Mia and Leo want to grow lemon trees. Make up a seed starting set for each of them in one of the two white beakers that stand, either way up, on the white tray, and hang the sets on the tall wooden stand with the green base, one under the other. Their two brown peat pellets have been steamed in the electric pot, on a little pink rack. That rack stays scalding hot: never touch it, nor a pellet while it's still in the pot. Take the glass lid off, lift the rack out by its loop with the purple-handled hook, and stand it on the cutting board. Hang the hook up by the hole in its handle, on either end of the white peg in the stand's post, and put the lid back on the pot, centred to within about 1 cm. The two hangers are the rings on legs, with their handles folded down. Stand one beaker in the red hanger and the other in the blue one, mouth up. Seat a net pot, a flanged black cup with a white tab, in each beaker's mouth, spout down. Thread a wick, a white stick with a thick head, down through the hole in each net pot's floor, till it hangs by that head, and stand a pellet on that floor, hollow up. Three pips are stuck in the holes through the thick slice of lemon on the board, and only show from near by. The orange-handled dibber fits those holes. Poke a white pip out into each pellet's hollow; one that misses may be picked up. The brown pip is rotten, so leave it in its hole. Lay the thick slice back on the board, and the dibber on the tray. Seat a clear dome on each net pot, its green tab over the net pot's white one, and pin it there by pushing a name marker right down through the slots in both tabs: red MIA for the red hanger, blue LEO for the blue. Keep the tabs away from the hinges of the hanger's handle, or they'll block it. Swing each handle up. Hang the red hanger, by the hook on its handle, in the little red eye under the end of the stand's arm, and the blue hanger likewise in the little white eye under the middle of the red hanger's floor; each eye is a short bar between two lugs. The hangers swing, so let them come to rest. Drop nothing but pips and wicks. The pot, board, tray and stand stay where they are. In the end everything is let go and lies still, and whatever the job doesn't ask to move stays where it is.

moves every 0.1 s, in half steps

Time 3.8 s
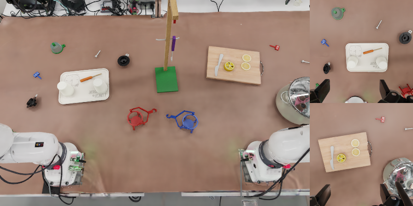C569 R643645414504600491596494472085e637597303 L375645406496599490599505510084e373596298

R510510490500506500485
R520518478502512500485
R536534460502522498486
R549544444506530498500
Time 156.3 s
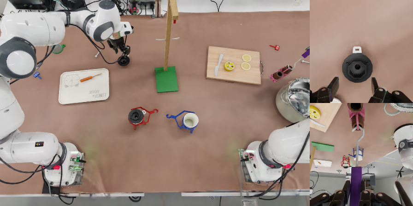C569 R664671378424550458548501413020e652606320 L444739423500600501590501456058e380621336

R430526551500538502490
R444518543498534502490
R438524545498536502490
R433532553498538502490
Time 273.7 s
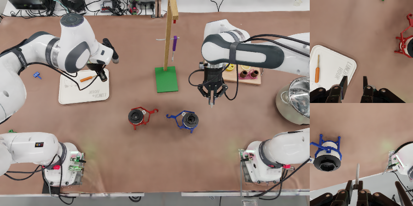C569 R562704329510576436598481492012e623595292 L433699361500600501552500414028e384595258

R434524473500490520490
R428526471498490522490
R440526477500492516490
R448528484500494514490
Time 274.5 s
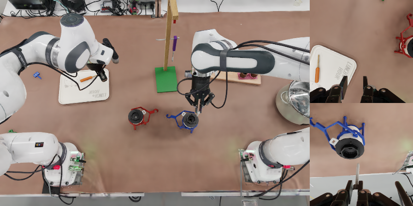C569 R546707320504575434600496501012e620596294 L433699361500600501552500414028e384595258

R474520504502500506490
R480522508
R482526510502500504490
R484528510
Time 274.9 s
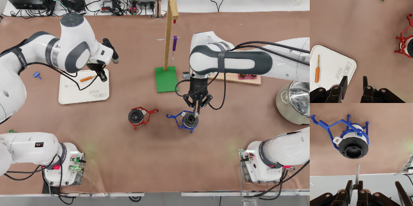C569 R544708319503575434600498502012e620596295 L433699361500600501552500414028e384595258

R484532510
R484534510
R486528510
R488524510
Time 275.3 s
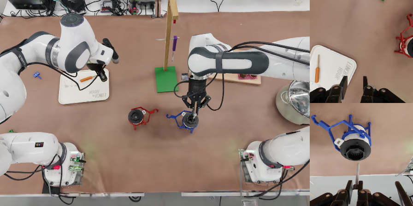C569 R543711318503574433600499503012e619597297 L433699361500600501552500414028e384595258

R490518512
R492516512
R492514514
R492514514
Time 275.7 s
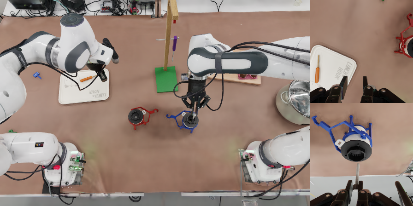C569 R543711319502575433600499502012e619597298 L433699361500600501552500414028e384595258

R494512510
R498510508
R500506504
R502504504
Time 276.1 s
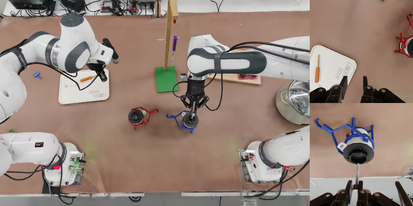C569 R542713319501575434600500502012e618597298 L433699361500600501552500414028e384595258

R504500504
R504500504
R504500504
R504498502
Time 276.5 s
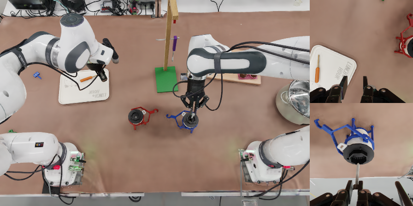C569 R542713319501575434600500502012e618597299 L433699361500600501552500414028e384595258

R504498502
hold
hold
hold
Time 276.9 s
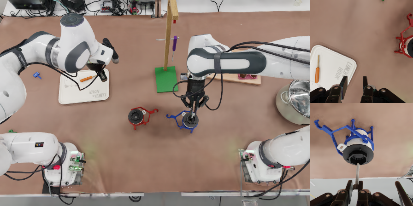C569 R542713320502575434600500502012e618597299 L433699361500600501552500414028e384595258

hold
R502506496500500500490
R500512494
R500518494
R500524492
R500532492
R502540492
R502542494
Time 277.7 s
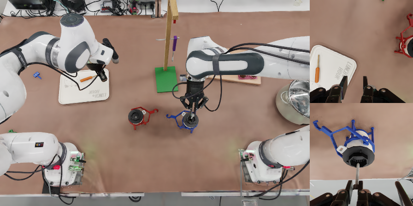C569 R542716319502575434600499502012e618598300 L433699361500600501552500414028e384595258

R502540496
R502532496
R502528496
R502528496
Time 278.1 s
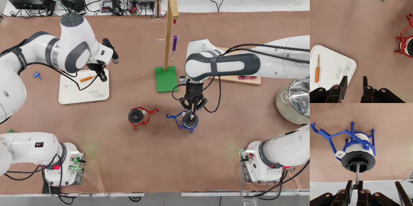C569 R542719319502575434600499502012e617599302 L433699361500600501552500414028e384595258

R502526496
R504526496
R504528496
R504526496
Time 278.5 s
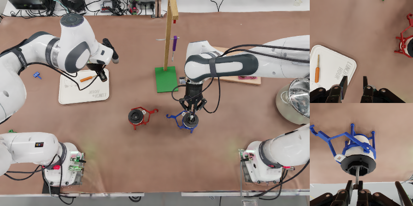C569 R542722319502575434600499502012e617599304 L433699361500600501552500414028e384595258

R504522496
R504516496
R504514496
R502512496
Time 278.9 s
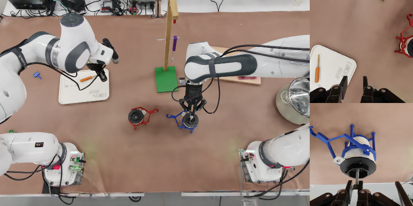C569 R542723319502575434600499502012e616600304 L433699361500600501552500414028e384595258

R502510496
R502506498
hold
hold
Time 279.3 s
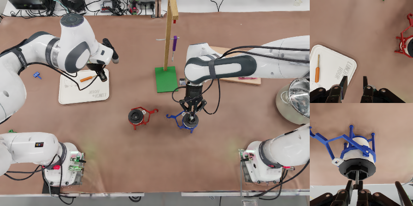C569 R542724319502575434600499502012e616600304 L433699361500600501552501414028e384595258

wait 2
R500502500
R500506500
R500508500
R500510500
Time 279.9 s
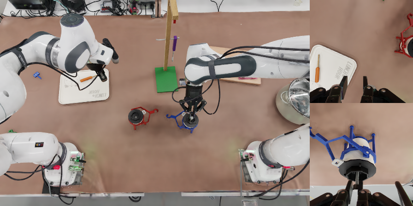C569 R542725319502576434600500502012e616600305 L433699361500600501552501414028e384595258

R500512500
R500512500
R500512500
R500512500
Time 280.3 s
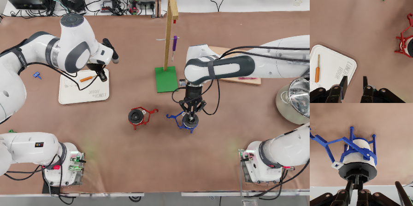C569 R542727319501575434600500502012e616600306 L433699361500600501552501414028e384595258

R500508502
R500506502
hold
hold
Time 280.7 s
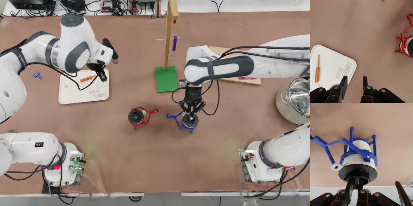C569 R542727319501575434600500502012e616601306 L433699361500600501552501414028e384595258

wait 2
R500498500 L488498506500496500500
R500496500 L476498512500492500500
R500496500502500502516 L456500524500486500500
R500496500502500502516 L440500531500482500500
R500484504500500502516 L426500537500478500500
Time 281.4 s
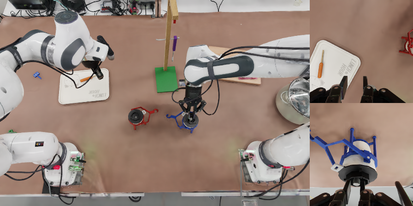C569 R542728319501575434600500502024e616601306 L426699364500600501558501418028e384595259

R500472506500500500509 L420500541500476500500
R500468506 L438502531500480500500
R502450510 L444502529500480500500
R506436512 L446504529500480500500
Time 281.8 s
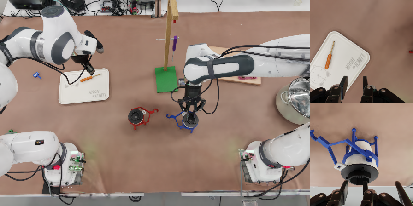C569 R541726320501576434600501503028e616601306 L415698370499600501567501426028e384595260

R508428514 L450502530500482500500
R508426514 L456502528500486498500
R522438520504498502524 L474502522500492498500
R536450524506494506524 L490502516
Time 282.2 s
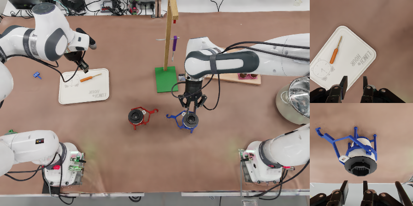C569 R541719322501576435600501503028e617599304 L408699372499600500572501431028e384595262

R558458537510484512524 L502502512
R578462547512478516513 L506500510
R570468537510482514500 L506498510
R576470537512480514500 L506498508
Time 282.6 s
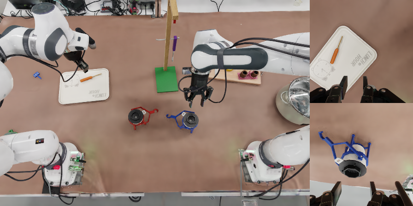C569 R548716331500580439599510514052e620598300 L408699373499600500572501431028e384594262

R582474537514476516500 L506498506
R578476533514476514500 L506498506
R584478539514476514500 L506498504
R588480543516474516500 L504500502
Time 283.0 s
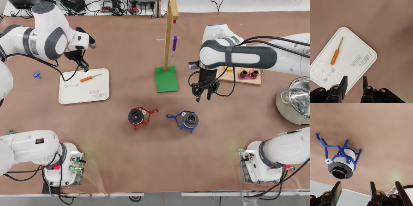C569 R557714338501583445595517528052e622596296 L408699374500600501572501431028e384594263

R582482539514476514500
R582484543516474514500
R584486545518472516500
R576490541518476514500
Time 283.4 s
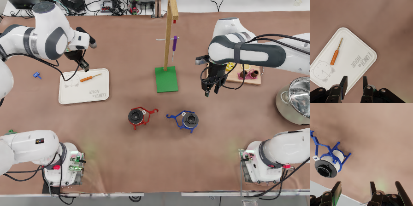C569 R568713346501587450588523542052e624595292 L409699374500600500572500431028e384594263

R578492543518474514500
R582492545518472514500
R576494541518474512500
R578494543518474512500
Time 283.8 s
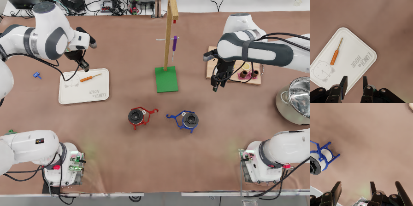C569 R578714354501590457578526557052e626594290 L409699374500600500572500431028e384594263

R582496547518472512500
R576496541518474512500
R578496543518474512500
R580498545518472510500
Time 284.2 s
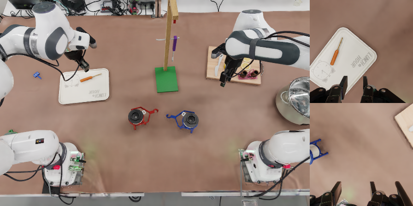C569 R588715362500593464567526570052e628594289 L409699374500600500572500431028e384594263

R574498539516474508500
R576500541516472508500
R578502543518470508500
R572502539516472508500
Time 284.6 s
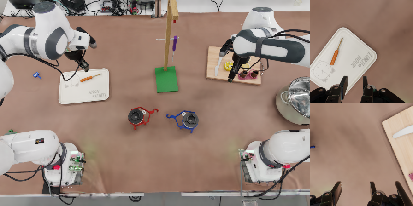C569 R598717370501596472553524581052e629594289 L409699374500600500572500431028e384594263

R574504539516472508500
R578508543518470508500
R572508539516472506500
R574512539516472504500
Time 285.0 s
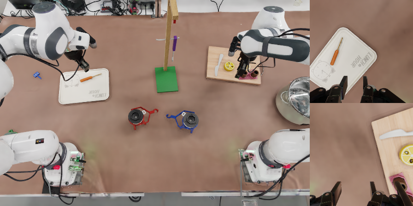C569 R608719378500598480538519591052e631594290 L409699374500600500572500431028e384594263

R574518543516470504500
R566518539514472504500
R568528543514470504500
R568534545514470504500
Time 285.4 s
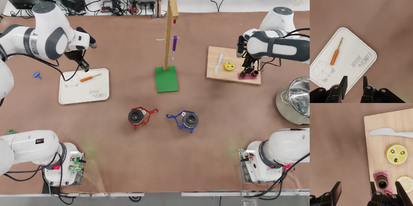C569 R617722385500599488522511597052e632594291 L409699374500600500572500431028e384594263

R562536543512472502500
R556540537510474502500
R548538530510478502500
R540534524508482502500
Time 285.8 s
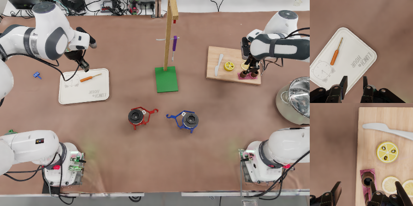C569 R625727391500600494508506600052e634595296 L409699374500600500572500431028e384594263

R536528518506486500500
R530520514506488500500
R526516512506492500500
R522514508504492500500
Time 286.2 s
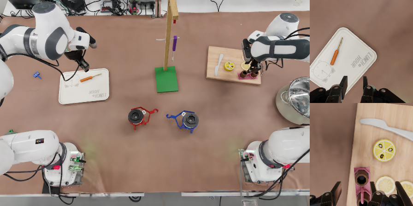C569 R628731394500600498501502600052e634595299 L409699374500600500572500431028e384594263

R522514506504494500500
R522514506504494500500
R524514506504494500500
R522512504
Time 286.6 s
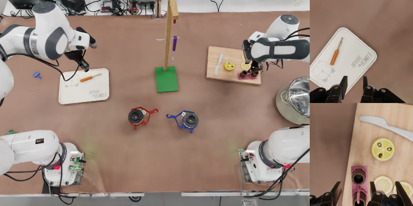C569 R629732395500600499496501600052e635596300 L409699374500600500572500431028e384594263

R518508502
R516506500
R512502500
R512500500
R512500498
R512500498
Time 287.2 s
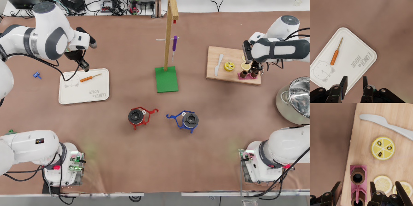C569 R630733395500600500496500600052e635596301 L409699374500600500572500431028e384594263

R510500498
R506500498
hold
hold
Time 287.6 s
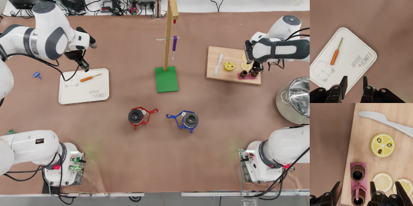C569 R632733395500600500496500600052e635596301 L409699374500600501572500431028e384594263

hold
hold
hold
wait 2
R500514500
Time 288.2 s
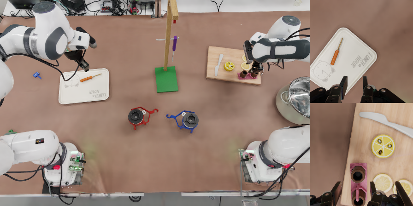C569 R631733395500600500496500600052e635596301 L409699374500600501572501431028e384594263

R500530500
R498544500
R498554500
R498546502
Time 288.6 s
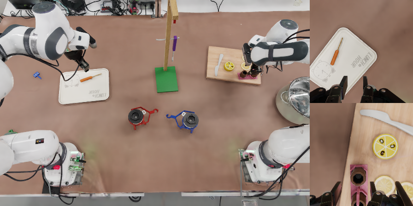C569 R631738395500600501495499600052e635597303 L409699374500600501572501431028e384594263

R498540504
R500534504
R500522504
R500522504
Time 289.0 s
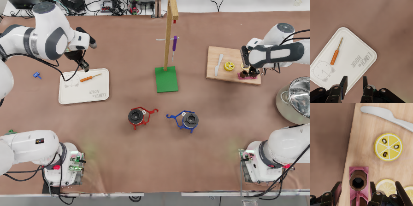C569 R631743394500600500495500600052e636598307 L409699374500600501572501431028e384594263

R500522504
R500522504
R500526504
R500526504
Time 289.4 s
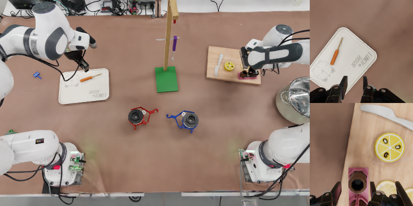C569 R631745395500600500494500600052e636599309 L409699374500600501572501431028e384594263

R500528504
R500522504
R500516504
R500510504
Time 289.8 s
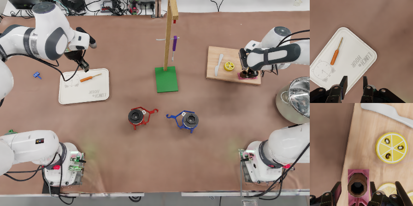C569 R631747395499600500494500600052e636600311 L409699374500600501572501431028e384594263

R500506504
R500504504
R500502504
R500502506
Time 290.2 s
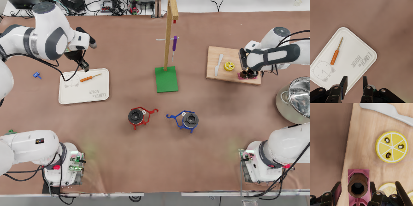C569 R631748394500600500496500600052e636600311 L409699374500600501572501431028e384594263

R500500506
R500500504
hold
hold
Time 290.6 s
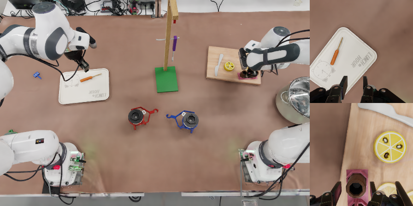C569 R631748395500600500496500600052e636600312 L409699374500600501572501431028e384594263

hold
hold
R500500498500500500460
R500500498500500500460
R500500498500500500460
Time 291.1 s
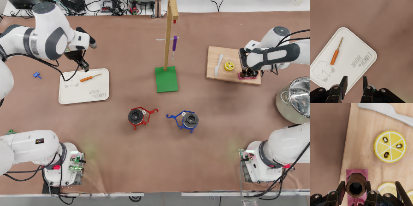C569 R631748395500600500496500600037e636600312 L409699374500600501572501431028e384594263

R498500498500500500462
R498500498500500500465
R498500498500500500465
R498500498500500500465
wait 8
R500482498
R500464498
R498436498
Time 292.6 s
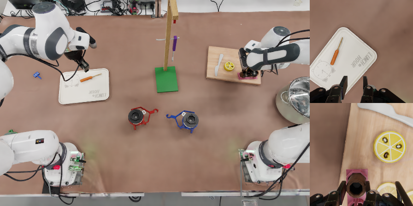C569 R631747395500600500496500600036e636600311 L409699374500600501572501431028e384594263

R500406498
R490386492
R478376486
R452392474500504502490
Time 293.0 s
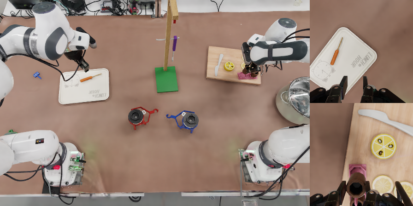C569 R630735396501600500496500600036e635597302 L409699374500600501572501431028e384594263

R432408463500506502490
R420426457498506504490
R416442449498506504490
R417450447498506504490
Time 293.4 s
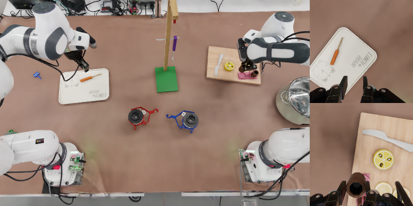C569 R619725392502600500498500600036e632594293 L409699374500600501572501431028e384594263

R419454445500508504490
R436462453500506504490
R436464453500506504490
R434464451500506504490
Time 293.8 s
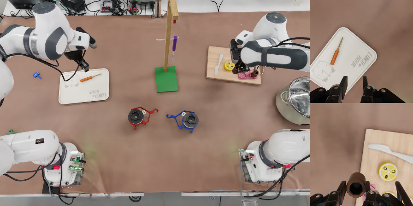C569 R608722387501600500500500600036e631593287 L409699374500600501572501431028e384594263

R425464447500508502490
R436466453500506502490
R434468451500506502490
R432468451498506504490
